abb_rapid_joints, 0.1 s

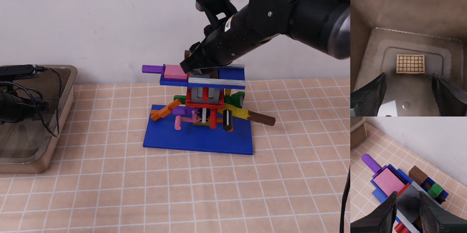R joints 30 111 -100 6 41 -12, 466 -21 212, 53 39 -75, 61 -79 2, 26. L joints 13 123 -77 -20 14 22, 514 393 33, 58 7 -81, 12 -99 0, 61. Camera 14 18 543, 68 2 -73, -1 -100 -3
T_ROB_R: MoveAbsJ [30.0,111.2,-100.1,6.1,41.3,-12.1], vmax, fine, tool0;
T_ROB_R: g_MoveTo 26.0;
T_ROB_L: MoveAbsJ [12.8,122.9,-76.9,-20.5,13.5,22.2], vmax, fine, tool0;
T_ROB_L: g_MoveTo 60.9;

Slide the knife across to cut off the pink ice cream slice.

T_ROB_R: MoveAbsJ [28.9,110.7,-99.3,6.6,41.4,-12.9], vmax, fine, tool0;
T_ROB_R: g_MoveTo 25.8;
T_ROB_L: MoveAbsJ [12.5,126.9,-80.6,-22.8,11.6,24.1], vmax, fine, tool0;
T_ROB_L: g_MoveTo 59.9;
